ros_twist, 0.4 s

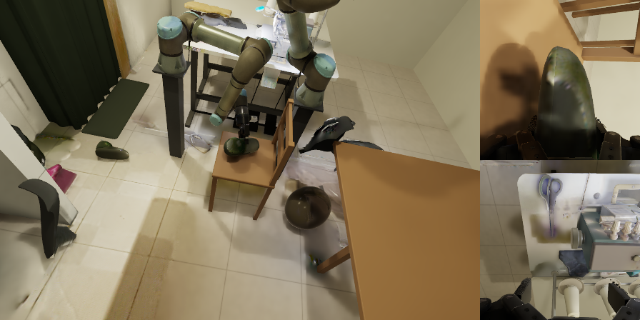R 376 -436 1149, 46 4 -89, -2 100 3, 88. L -216 -99 500, -83 -31 -47, -42 -21 88, 61. Camera -1175 -53 1536, 63 -3 -78, 16 -97 16

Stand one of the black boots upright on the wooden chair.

right_twist: {linear: {x: 0.000, y: 0.000, z: 0.000}, angular: {x: 0.00, y: 0.00, z: 0.00}}
right_gripper: {position: 0.088}
left_twist: {linear: {x: 0.001, y: 0.000, z: -0.018}, angular: {x: -0.01, y: 0.01, z: 0.00}}
left_gripper: {position: 0.035}
